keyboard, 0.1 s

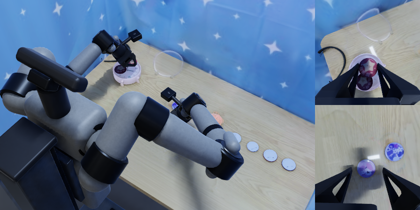R 68 1137 831, -31 90 30, 70 0 72, 79. L -110 1096 1111, 45 85 28, 54 0 -84, 48. Camera 1177, 0 78 62, 100 0 0

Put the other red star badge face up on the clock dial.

L> f2 s1 x44
